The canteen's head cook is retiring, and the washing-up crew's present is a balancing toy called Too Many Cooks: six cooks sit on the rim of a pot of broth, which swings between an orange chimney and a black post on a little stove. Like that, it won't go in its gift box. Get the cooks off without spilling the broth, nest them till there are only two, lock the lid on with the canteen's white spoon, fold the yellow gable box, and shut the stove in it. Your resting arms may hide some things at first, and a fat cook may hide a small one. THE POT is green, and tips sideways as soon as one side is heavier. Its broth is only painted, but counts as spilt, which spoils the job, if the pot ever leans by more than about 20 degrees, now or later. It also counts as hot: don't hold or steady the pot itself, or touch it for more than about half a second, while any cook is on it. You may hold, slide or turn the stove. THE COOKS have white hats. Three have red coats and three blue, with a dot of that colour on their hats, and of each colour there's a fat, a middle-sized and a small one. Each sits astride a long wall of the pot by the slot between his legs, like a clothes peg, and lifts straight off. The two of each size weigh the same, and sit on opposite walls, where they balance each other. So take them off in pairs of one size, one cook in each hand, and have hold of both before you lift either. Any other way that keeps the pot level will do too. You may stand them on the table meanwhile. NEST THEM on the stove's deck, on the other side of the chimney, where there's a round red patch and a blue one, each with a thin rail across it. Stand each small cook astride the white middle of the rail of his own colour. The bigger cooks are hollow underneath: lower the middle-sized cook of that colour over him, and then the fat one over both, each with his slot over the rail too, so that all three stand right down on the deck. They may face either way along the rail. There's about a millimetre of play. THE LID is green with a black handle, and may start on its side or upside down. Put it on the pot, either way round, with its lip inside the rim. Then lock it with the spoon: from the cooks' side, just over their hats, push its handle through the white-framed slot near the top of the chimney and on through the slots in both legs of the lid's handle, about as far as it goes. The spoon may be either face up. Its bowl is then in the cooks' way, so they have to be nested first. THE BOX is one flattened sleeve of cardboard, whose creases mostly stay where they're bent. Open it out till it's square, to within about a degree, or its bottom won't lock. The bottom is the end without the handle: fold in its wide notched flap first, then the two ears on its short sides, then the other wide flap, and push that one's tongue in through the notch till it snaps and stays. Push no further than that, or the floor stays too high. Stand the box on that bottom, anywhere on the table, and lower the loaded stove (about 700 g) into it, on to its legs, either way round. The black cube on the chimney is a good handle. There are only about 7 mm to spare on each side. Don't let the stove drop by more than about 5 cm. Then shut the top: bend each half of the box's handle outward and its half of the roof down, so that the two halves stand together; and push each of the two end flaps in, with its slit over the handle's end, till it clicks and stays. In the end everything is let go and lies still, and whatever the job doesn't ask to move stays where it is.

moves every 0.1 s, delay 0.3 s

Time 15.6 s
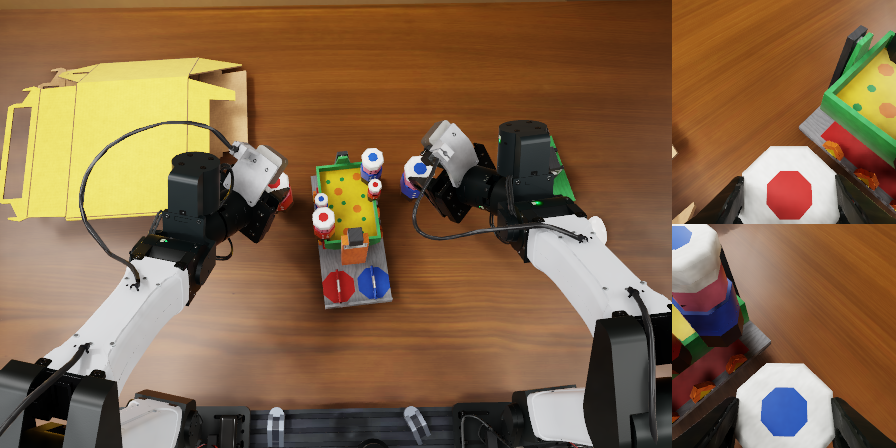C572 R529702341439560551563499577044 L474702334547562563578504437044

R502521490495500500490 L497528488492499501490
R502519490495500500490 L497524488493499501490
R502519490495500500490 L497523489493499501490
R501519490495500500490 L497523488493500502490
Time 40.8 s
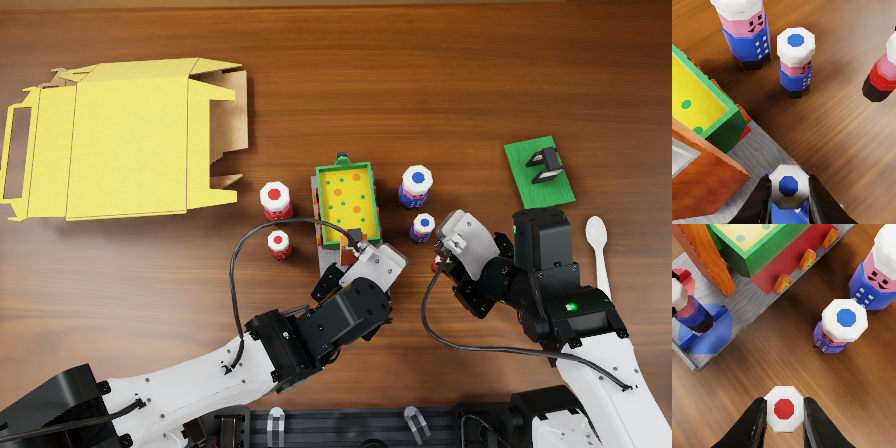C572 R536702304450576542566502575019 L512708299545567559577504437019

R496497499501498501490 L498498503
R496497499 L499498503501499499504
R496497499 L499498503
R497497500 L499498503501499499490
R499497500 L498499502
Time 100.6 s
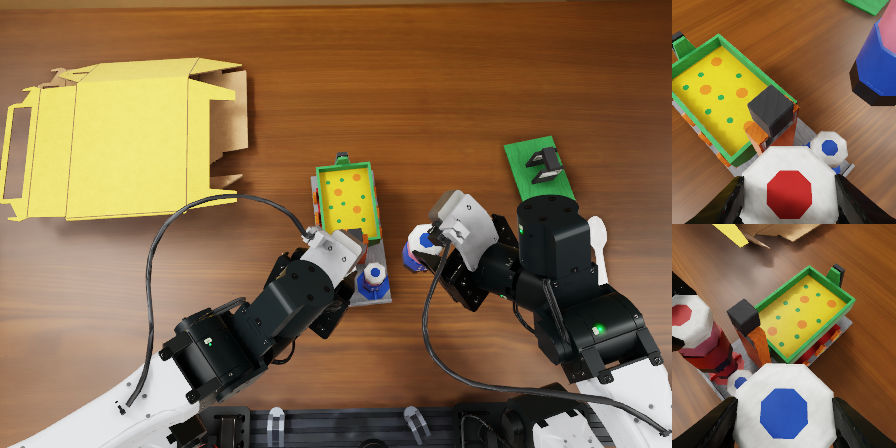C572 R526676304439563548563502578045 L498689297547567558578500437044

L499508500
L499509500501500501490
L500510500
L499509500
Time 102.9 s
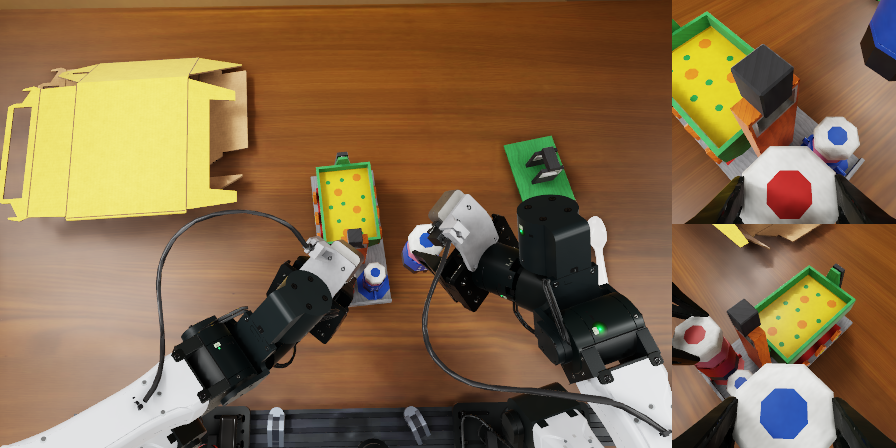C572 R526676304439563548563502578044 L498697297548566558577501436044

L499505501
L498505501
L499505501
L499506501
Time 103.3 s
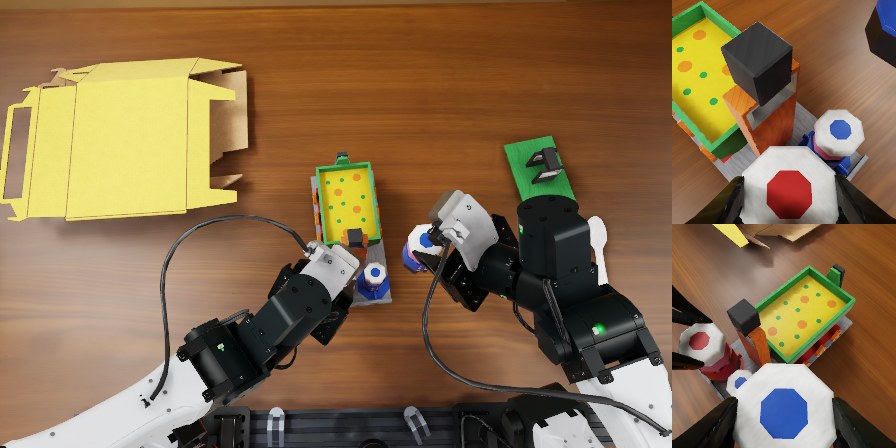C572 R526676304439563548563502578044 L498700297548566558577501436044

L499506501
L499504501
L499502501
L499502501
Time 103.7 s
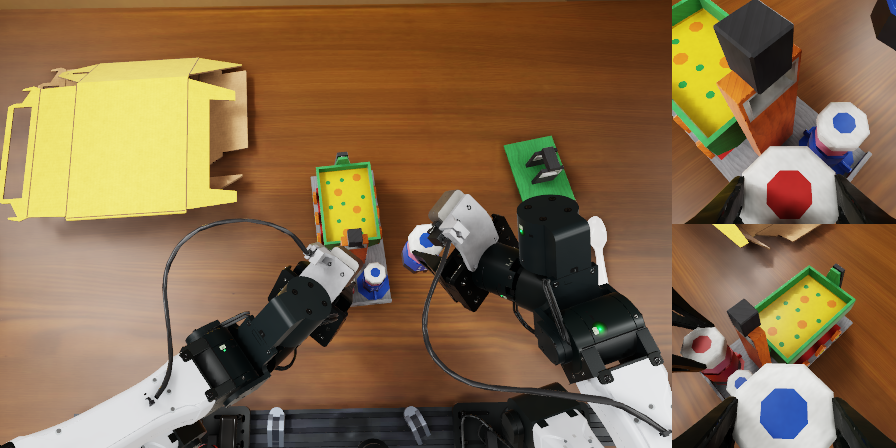C572 R526676304439563548563502578044 L498702297548565558577501436044

L499502501
L499502501
L499502501
L499502501
L498502500
L498502500
R489499487 L498502500500499500514
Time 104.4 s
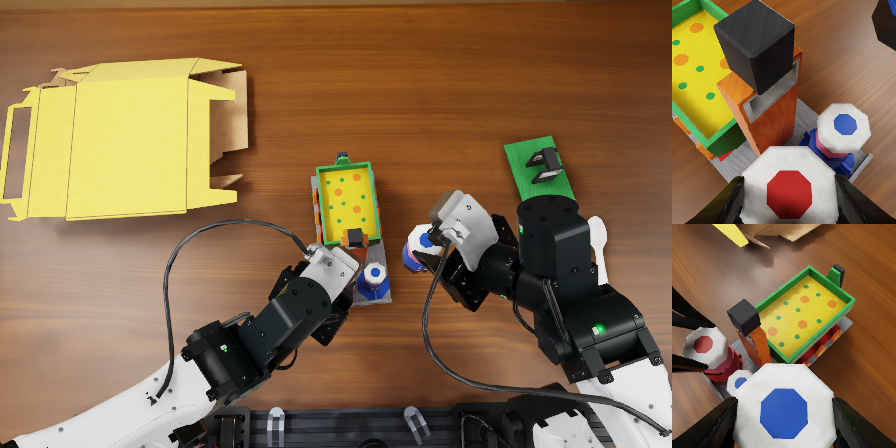C572 R526676304439563548563502578044 L498702297548565559577501436044

R477499474499500501490 L498502500500499500508
R468496481
R468497498498507501490
R480510510497510499490 L502485501501500497500
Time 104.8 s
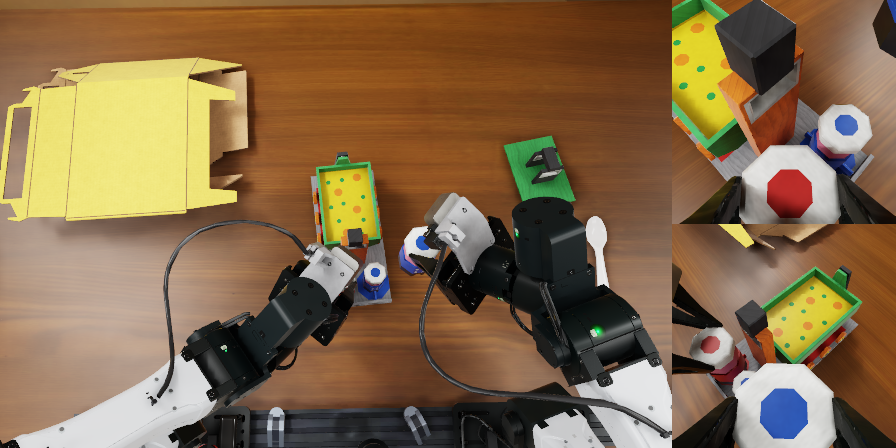C572 R521675300436562545558501581044 L498703297547565559577501437054

R492521514497511498490 L504471502503500495500
R502522512500509499490 L504463501504500494500
R505522508500507499490 L506456502505500493500
R506518504500505499490 L496453501504500494500
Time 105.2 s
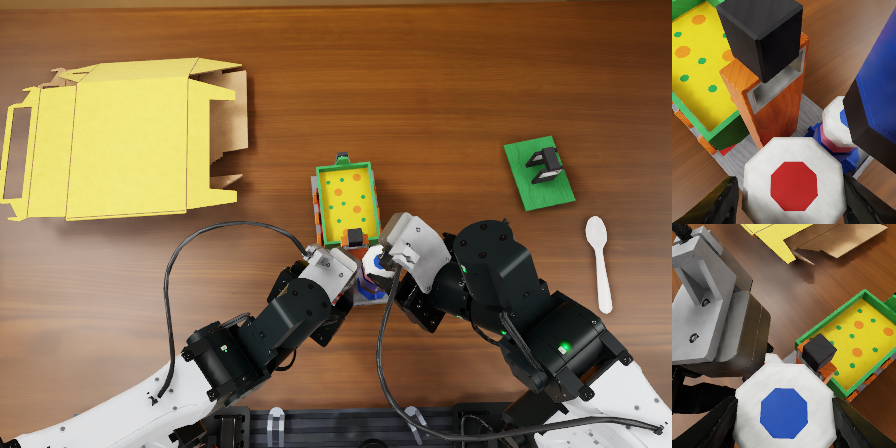C572 R511676298434561544558504581044 L497704296546567558578501437052

R505512504501504499490 L485452500504500496500
R506504503502504500490 L479454503505500495500
R506498502502504500490 L477459508505501495500
R506497502502504500490 L482469507504502496500
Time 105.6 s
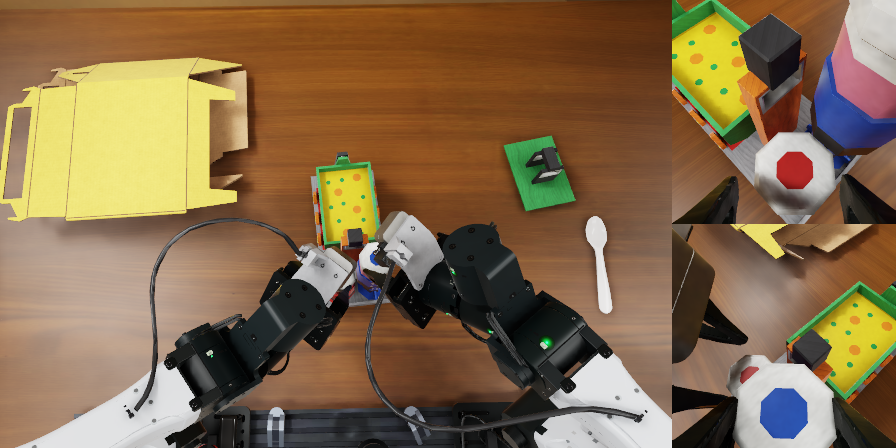C572 R511681300435561546560504580044 L495697295546567559578501437052

R505499503502504500490 L488474504504504497500
R505500503501504499490 L496477502504505497500
R505501503501504499490 L498478502504504497500
R505501503501504499490 L501487501501504498500
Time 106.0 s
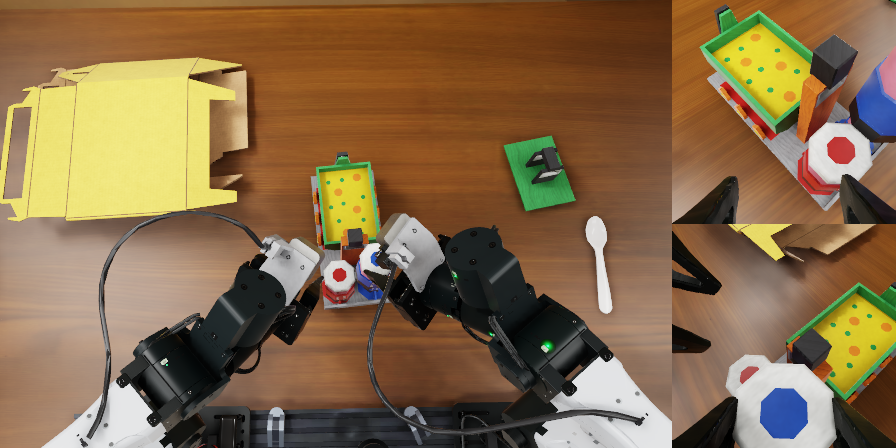C572 R511681299435559547560503580044 L486690296544565562580502441052

R505501503501504499490 L501495500499503500500
R504502502500503499490 L502495501
R503503501 L502492501
R502503500 L502490501501502498500
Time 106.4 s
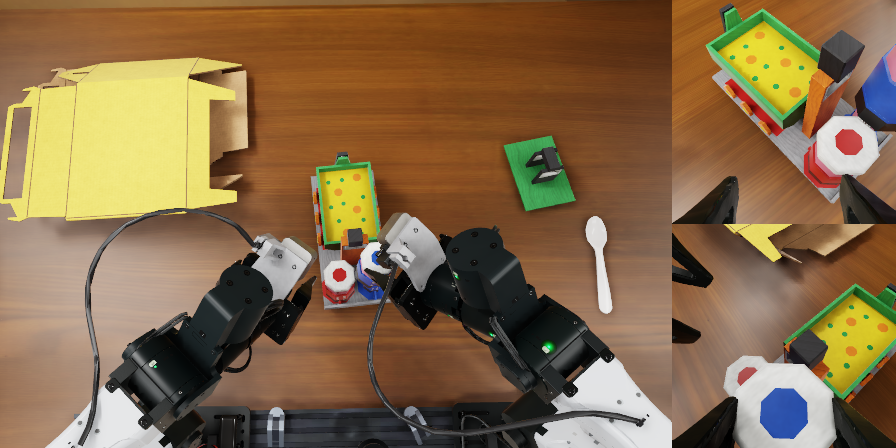C572 R511681300435559548561502579044 L484690296545566561579502439052

R501502500 L502490502502502498500
L502490502502502498500
L502490502
L502491501
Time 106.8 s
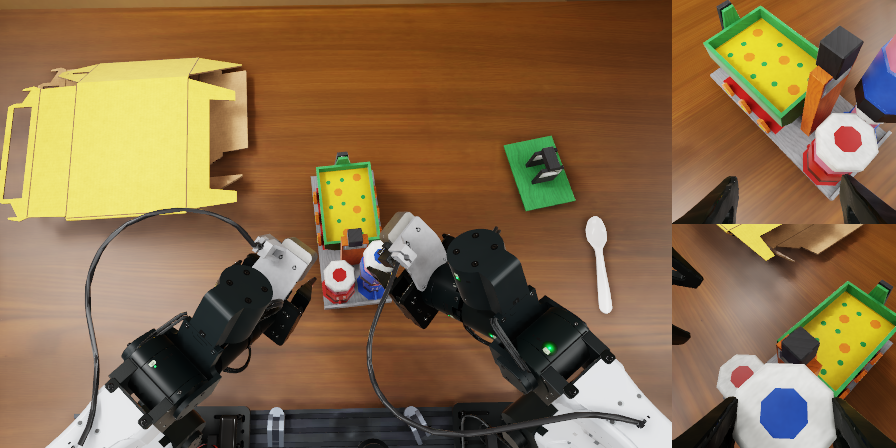C572 R512681300437559550563502578044 L484690296545566560579502439052

L502491501
L502493501
L501495501
L500498501
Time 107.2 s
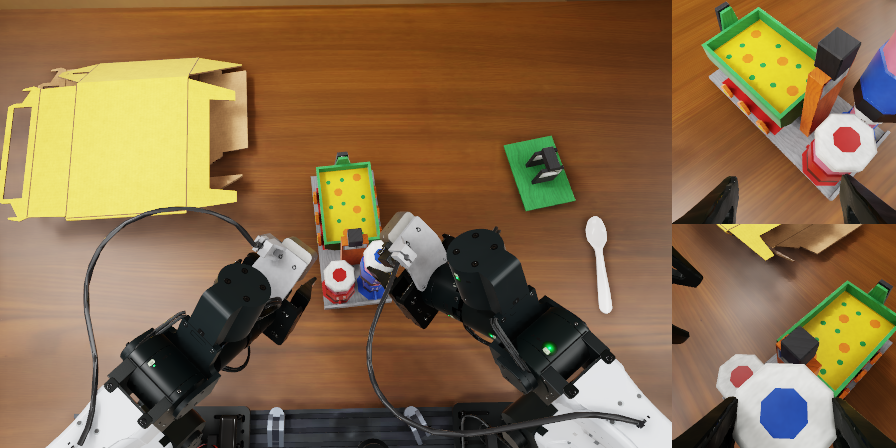C572 R512681300437560549563502578044 L484689296546566560578502438052

hold
hold
hold
hold
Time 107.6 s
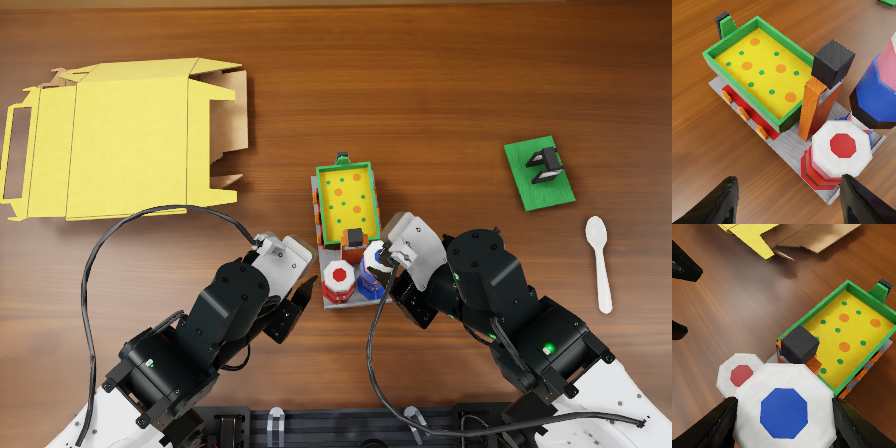C572 R512681300437560549563502578044 L484688296547565560578502437052

hold
R500502501
R500504501500500499490
R499506501499500498490
R499508502
R499509502498500498490
R499508502498500498490
R499507502
R499507502498500498490
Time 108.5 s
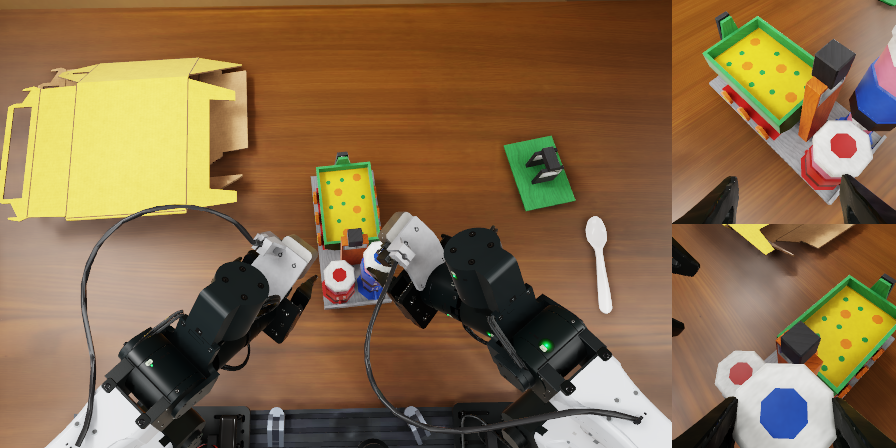C572 R512683300438561548563502578044 L484688296547565560578502437052

R499505501
R499503501
hold
hold
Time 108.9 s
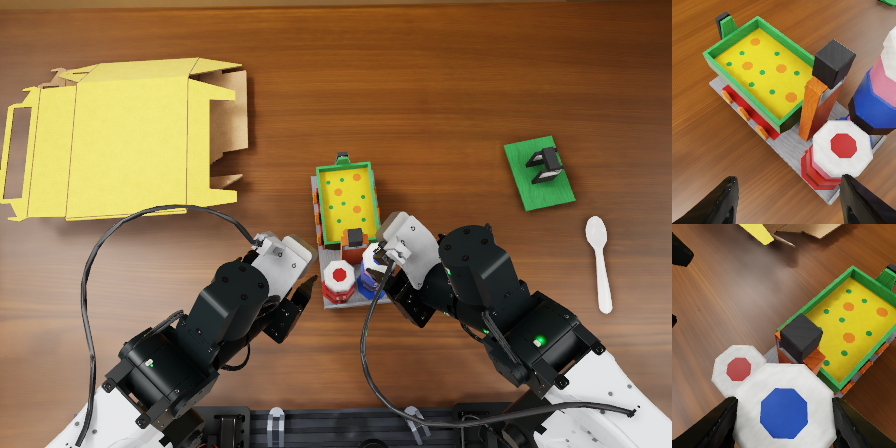C572 R512685301439564547563503578044 L484688296547565560578502437052

R499503501499500499490
R499507502498500498490
R500506501500500499490
R501503499502500501490
R501505498503500501490
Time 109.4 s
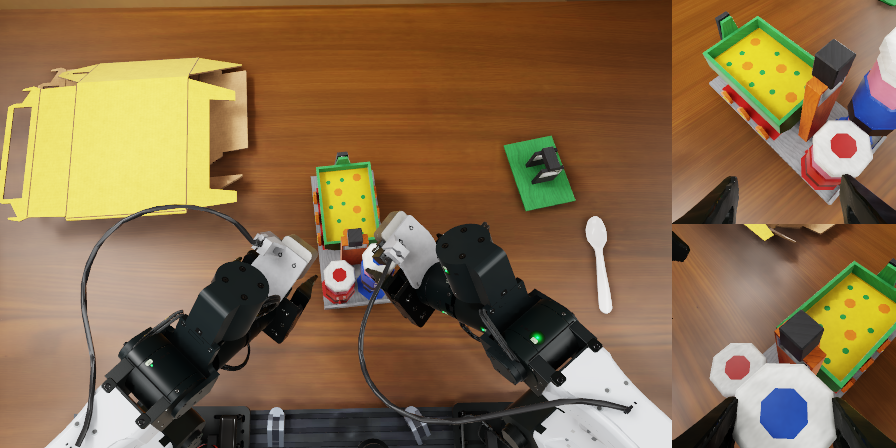C572 R512686301440565546563503578044 L484688296547565560578502437052

R501507498503500501490
R501508499
R500508498
R500506499
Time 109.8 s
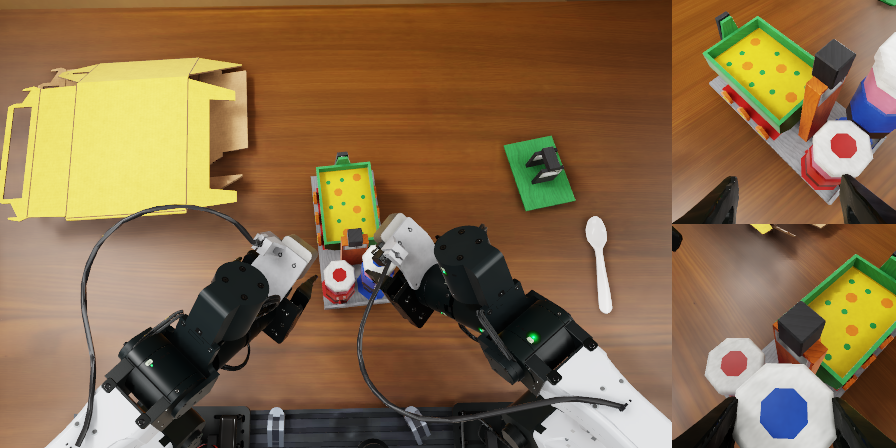C572 R512688301439564547563503578044 L484688296547565560578502437052

R499505499502500501490
R499505499
R500505499502499501490
R500506499501500500490
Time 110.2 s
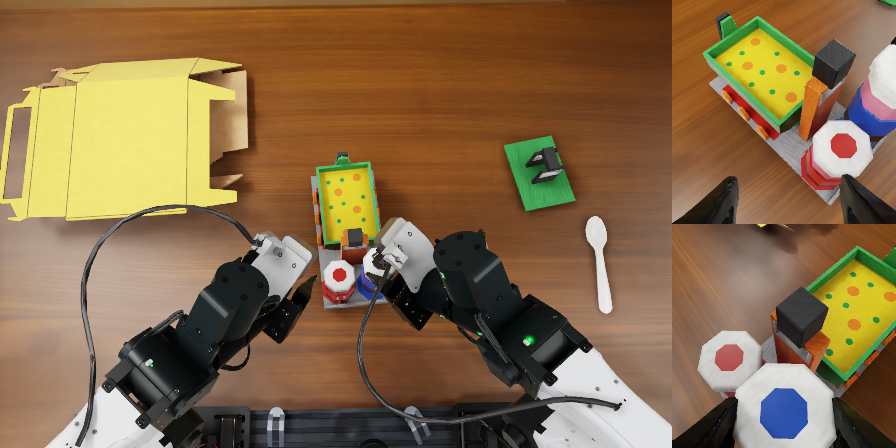C572 R512691301439564547563502577044 L484688296547565560578502437052

R499506499500500499490
R499504500
R499504500
R500503500
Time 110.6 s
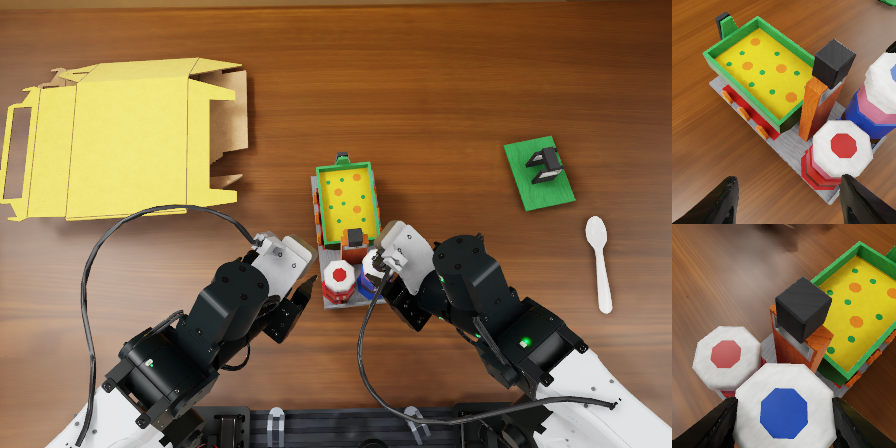C572 R512693301439564548563502577044 L484688296547565560578502437052

R500502499
R500502499
R500502499
R500502499
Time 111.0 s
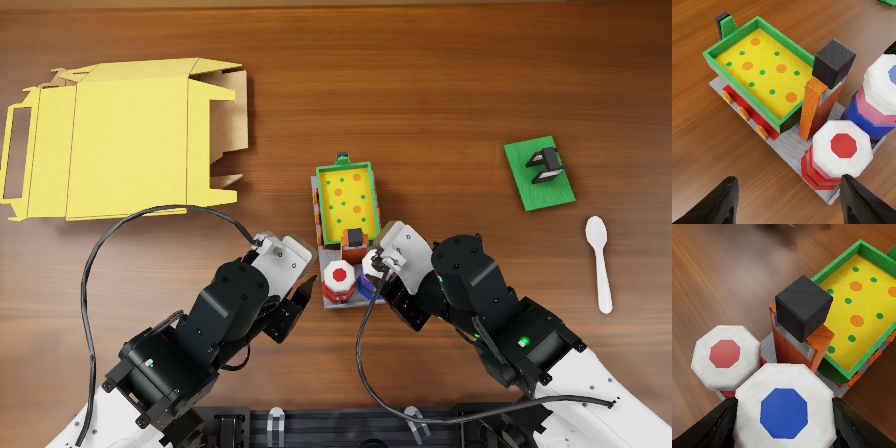C572 R512693301440564548563502577044 L484688296547565560578502437052

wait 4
R499504500
R499508500501499501490
R499512500
R499513500
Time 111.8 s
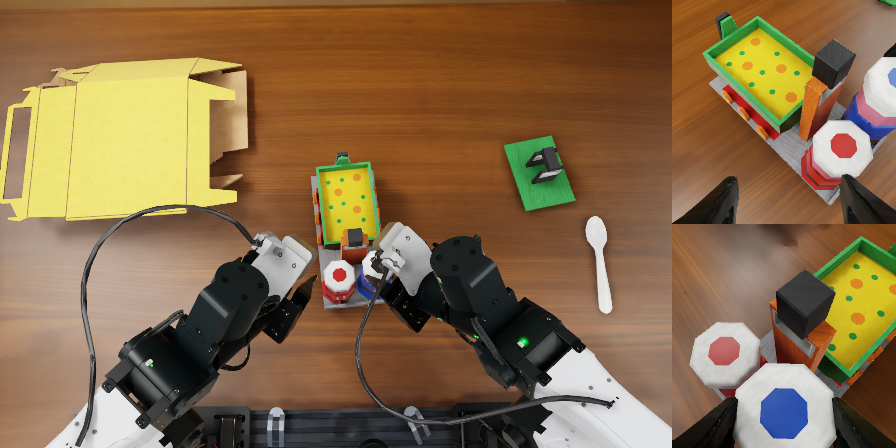C572 R512694300440564548563502577044 L484688296547565560578502437052

R499509500
R499507500
R499507500
R499506500
